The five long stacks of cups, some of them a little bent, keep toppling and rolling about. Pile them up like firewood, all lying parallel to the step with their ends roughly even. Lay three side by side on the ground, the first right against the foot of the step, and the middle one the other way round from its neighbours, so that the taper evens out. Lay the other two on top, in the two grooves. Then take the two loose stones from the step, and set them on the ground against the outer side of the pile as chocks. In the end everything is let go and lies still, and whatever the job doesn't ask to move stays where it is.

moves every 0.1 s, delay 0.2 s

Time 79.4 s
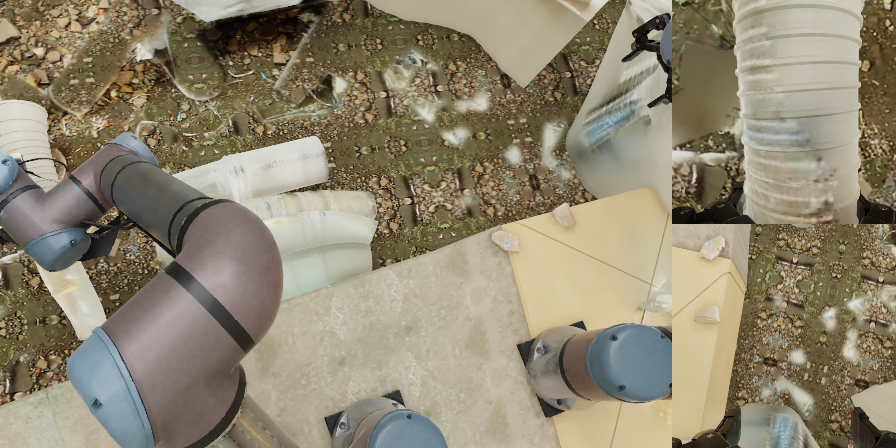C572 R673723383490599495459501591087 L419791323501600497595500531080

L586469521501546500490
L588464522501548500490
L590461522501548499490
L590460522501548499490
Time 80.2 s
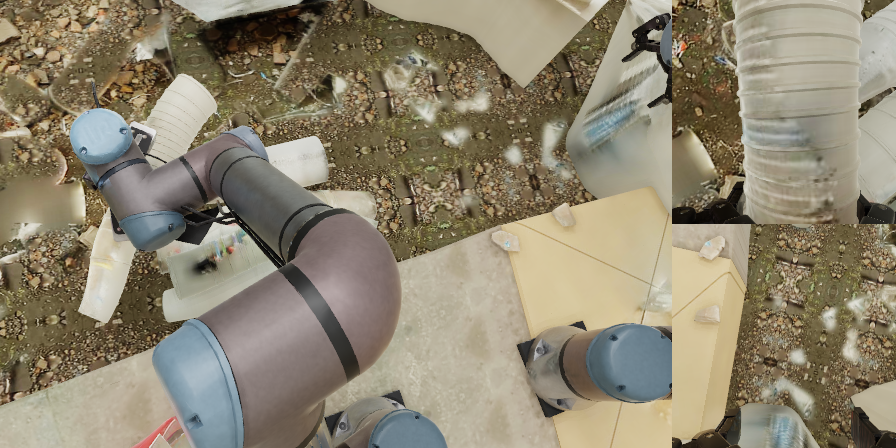C572 R673723383490599495459501591087 L463774335500600499587499451080

L590484522501549500490
L587497521500547500490
L583506520500545500490
L573512518500539500490
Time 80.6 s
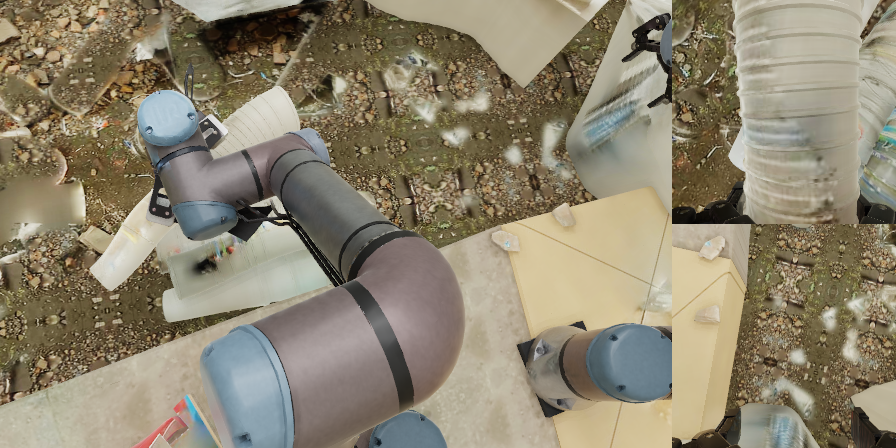C572 R673723383490599495459501591087 L483769339499600499565500424080

L564514515500534500490
L550513512500527500490
L539511509500521499490
L526508506500514499490
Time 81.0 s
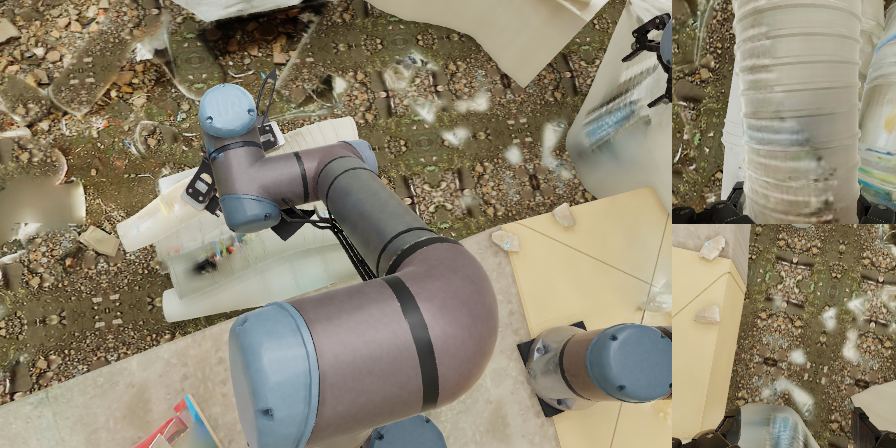C572 R673723383490599495459501591087 L501772344499600500535500406080

L516506504500509499490
L510504502500505500490
L505503501
L503502500
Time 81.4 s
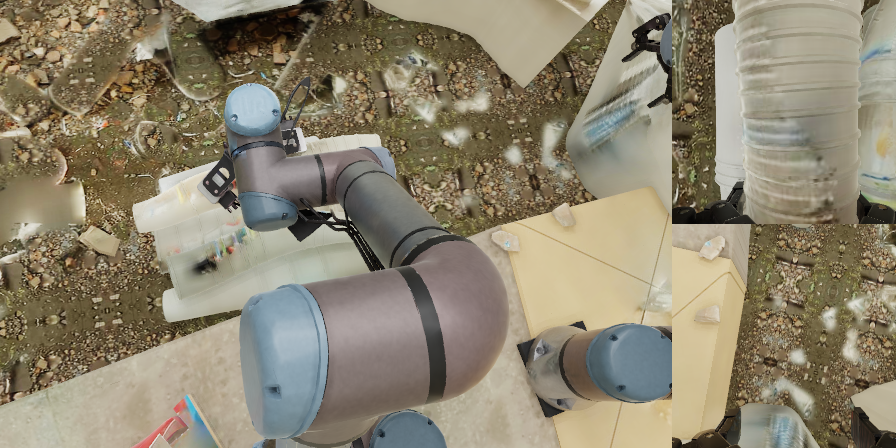C572 R673723383490599495459501591087 L506773345500600500526500404080

hold
hold
hold
hold
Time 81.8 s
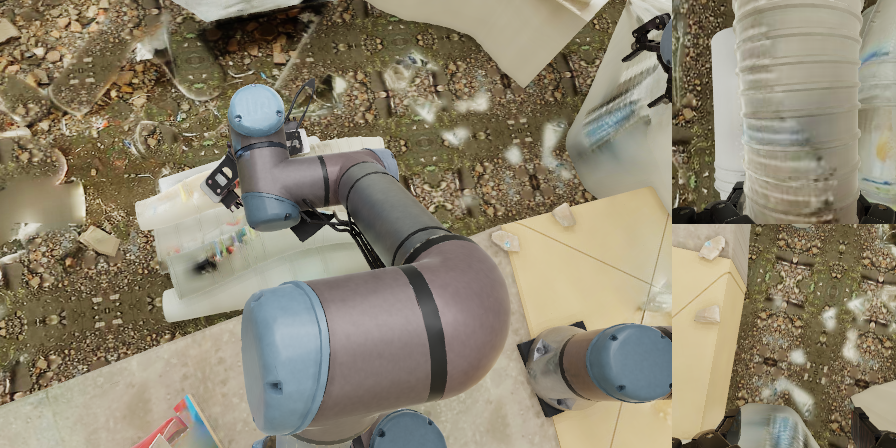C572 R673723383490599495459501591087 L507774345499600500525500403080

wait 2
L499507500
L499514500
L499522501
L499529500
L499529500
L499527500
L499523500
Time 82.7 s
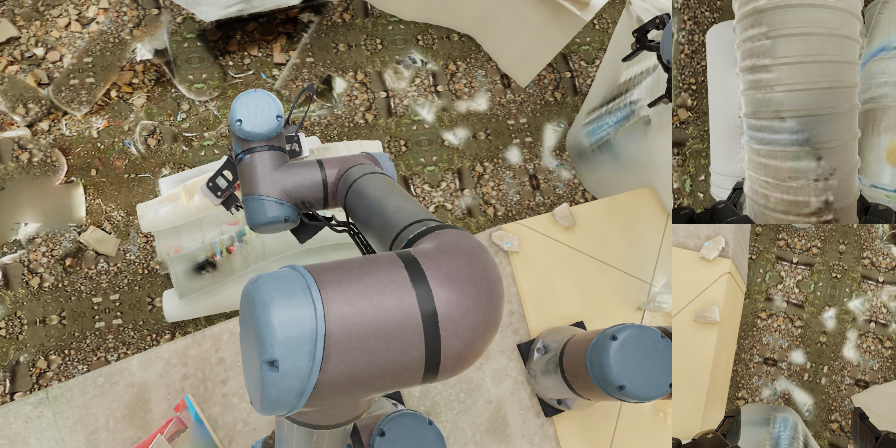C572 R673723383490599495459501591087 L507779345499600500525500403080

L499520500
L499514500
L499509500
L499505500
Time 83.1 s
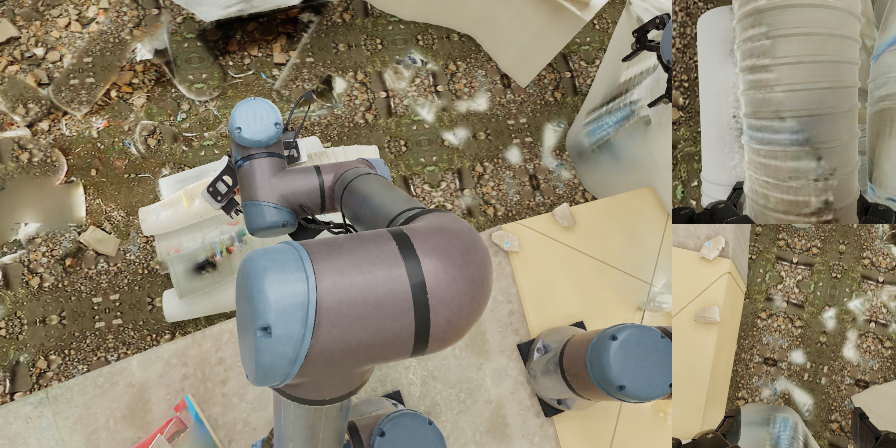C572 R673723383490599495459501591087 L507785345499600500525500403080

L499503500
L500501500
hold
hold
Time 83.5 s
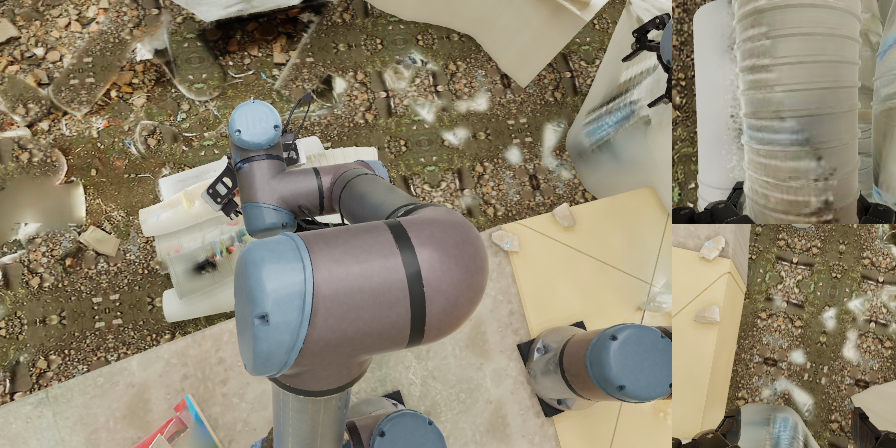C572 R673723383490599495459501591087 L506786345499600500525500403080

hold
L500499499500500500514
L500498499500500500508
L500498499500500500508
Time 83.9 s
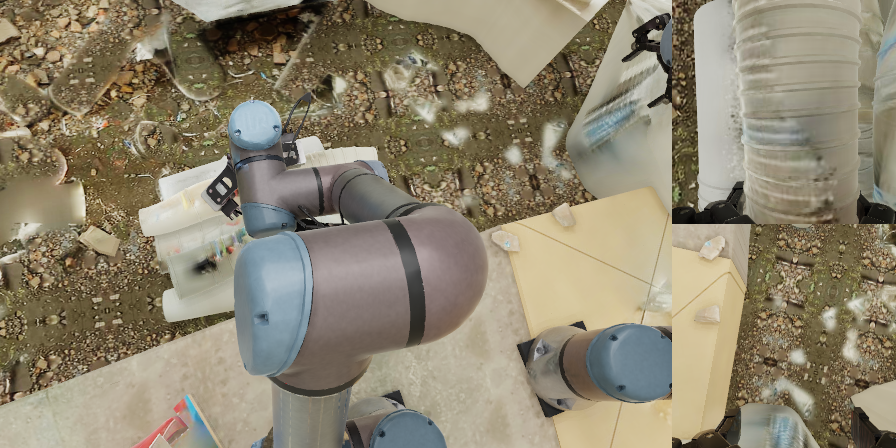C572 R673723383490599495459501591087 L506786345499600500525500403080

L500497499500500500508
L500497500500500500508
L500497501
L500487501
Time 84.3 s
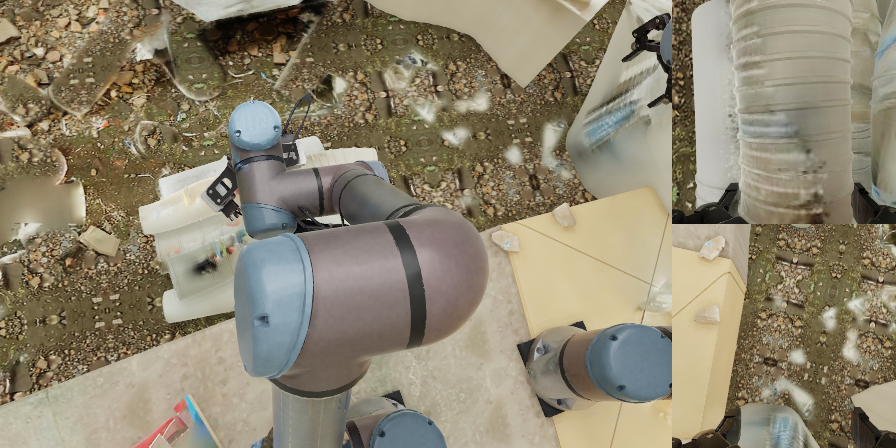C572 R673723383490599495459501591087 L506786345499600499525500403087

L500477502
L500463502
L500451503
L500452502
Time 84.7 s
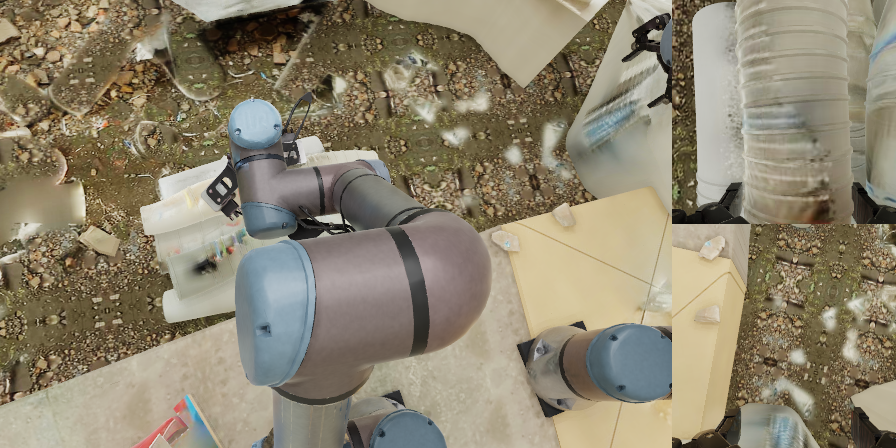C572 R673723383490599495459501591087 L507783344499600499525499403087

L500455502
L500468502
L500479502
L500489502
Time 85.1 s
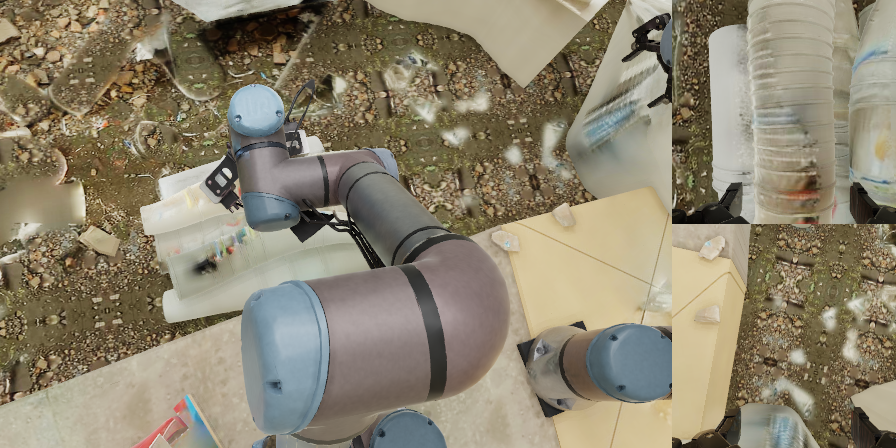C572 R673723383490599495459501591087 L507771344499600499525499403087

L500494502
L500498502
hold
hold
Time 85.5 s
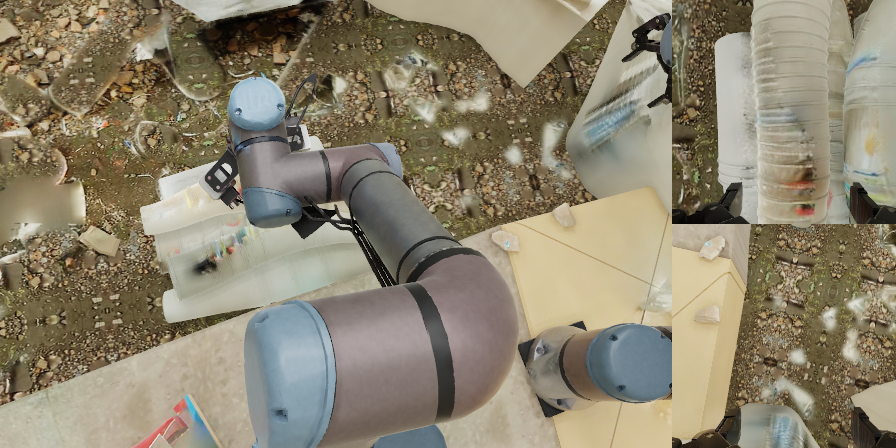C572 R673723383490599495459501591087 L506768345499600500525500403087

L500502501
L500502501
L500502500
hold
hold
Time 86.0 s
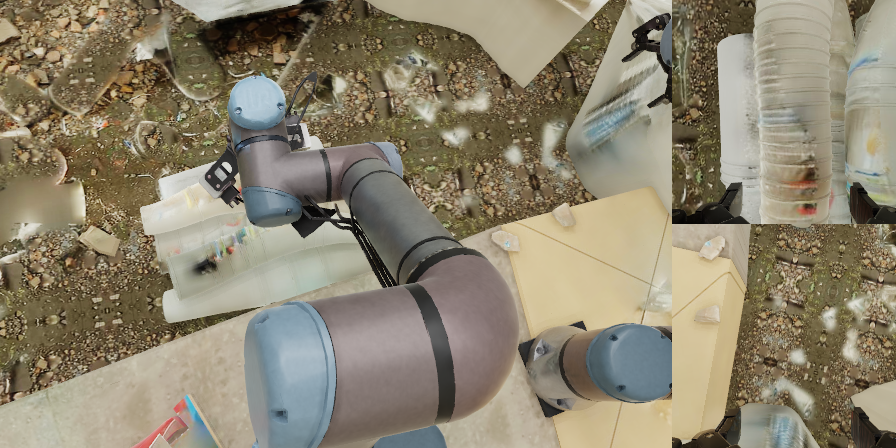C572 R673723383490599495459501591087 L506768345499600500525500403087

hold
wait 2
R496503494499499500484 L499492499
R493505487499499501484 L498485499
R485511473498498503484 L488477495
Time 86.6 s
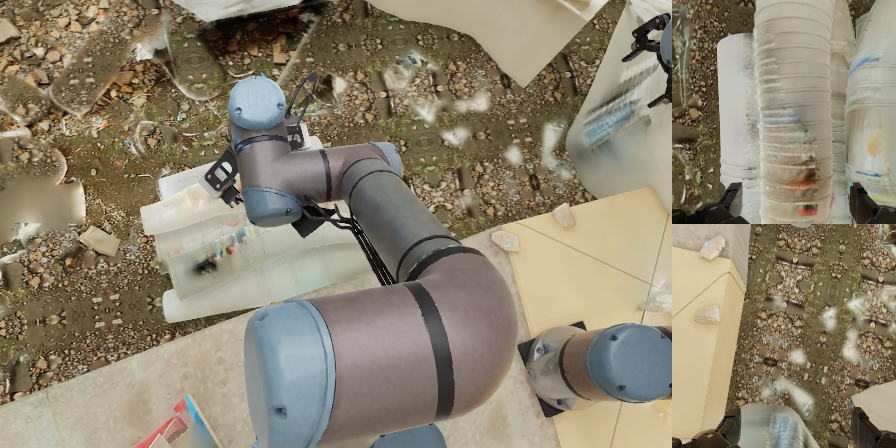C572 R673723383490599495459501591087 L506769345499600500525500403087

R479515461498497504490 L477471493
R474522447497496506500 L457470486
R470528435497495507500 L440470480
R474535426496494508500 L424471475
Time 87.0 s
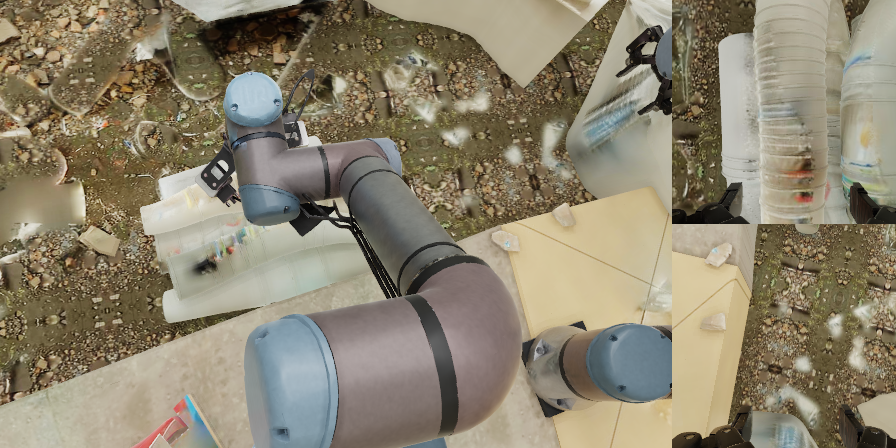C572 R669726377488599493457501590071 L503764344499600499525500403087

R478540420496493509500 L414471471
R489543422496493509500 L407471468
R498544426496493509500 L404470466
R505541436496494508500 L402471465
